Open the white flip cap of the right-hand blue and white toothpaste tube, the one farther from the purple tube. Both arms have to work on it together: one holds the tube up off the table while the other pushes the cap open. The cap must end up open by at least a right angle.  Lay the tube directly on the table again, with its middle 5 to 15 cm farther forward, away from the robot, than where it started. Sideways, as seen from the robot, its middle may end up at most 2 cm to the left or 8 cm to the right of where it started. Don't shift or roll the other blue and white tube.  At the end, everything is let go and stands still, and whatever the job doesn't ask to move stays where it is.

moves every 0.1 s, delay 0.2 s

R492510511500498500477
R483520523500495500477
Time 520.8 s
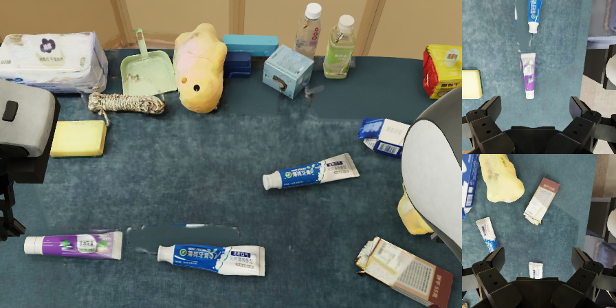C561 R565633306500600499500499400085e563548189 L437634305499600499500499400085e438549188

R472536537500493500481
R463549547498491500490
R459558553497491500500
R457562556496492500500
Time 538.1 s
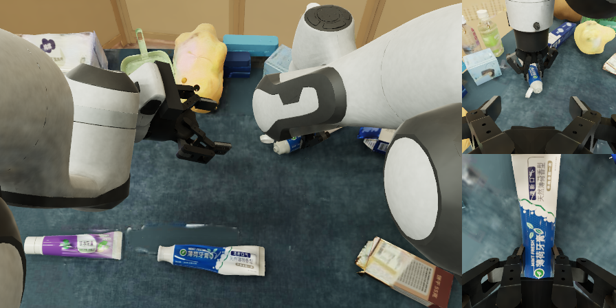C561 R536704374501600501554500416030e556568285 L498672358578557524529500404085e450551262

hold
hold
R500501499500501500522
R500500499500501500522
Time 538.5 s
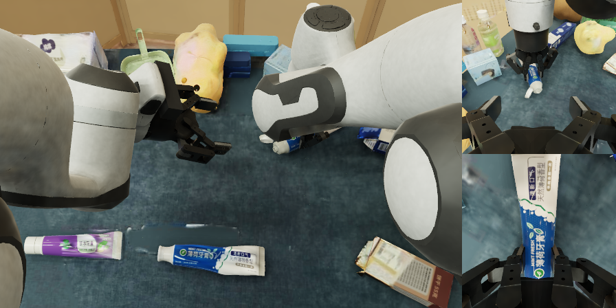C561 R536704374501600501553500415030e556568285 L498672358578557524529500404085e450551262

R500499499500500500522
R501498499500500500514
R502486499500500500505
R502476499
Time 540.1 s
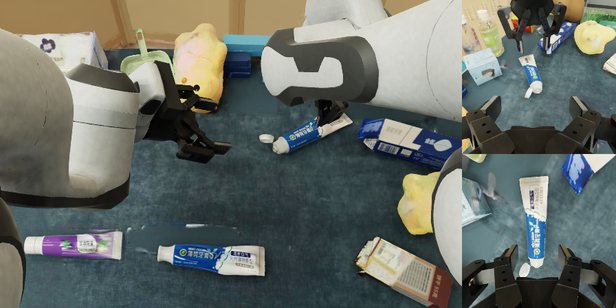C561 R539681374502600502551501414052e558557273 L498672358578557524529500404085e450551262

R501494495
R501496497
hold
hold
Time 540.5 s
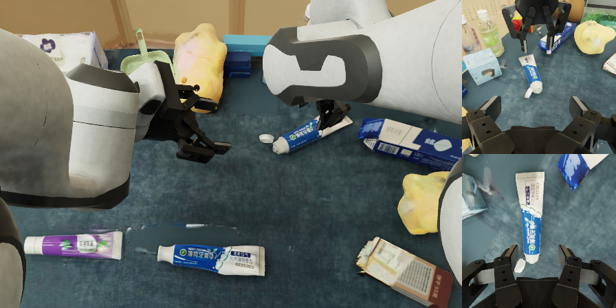C561 R539680372501600501553500415052e559556272 L498672358578557524529500404085e450551262

R500502501
R500502502
R500502503
R500501503
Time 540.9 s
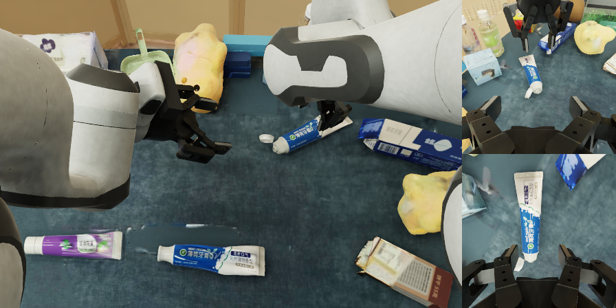C561 R540679371501600501553500415052e559556271 L498672358578557524529500404085e450551262

R499501503
R499501503
R499501503
R499501503
R499501503
R499501503
R499501503
R499501503
R499502502
R499502502
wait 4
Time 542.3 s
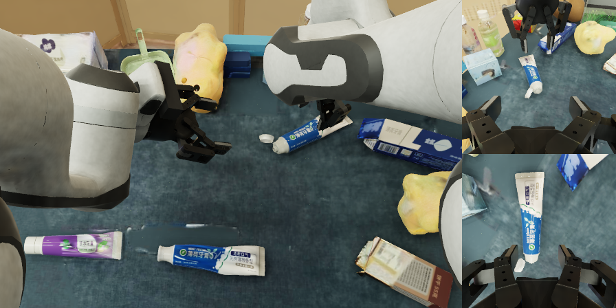C561 R540680372501600500553500415052e559556272 L498672358578557524529500404085e450551262

done
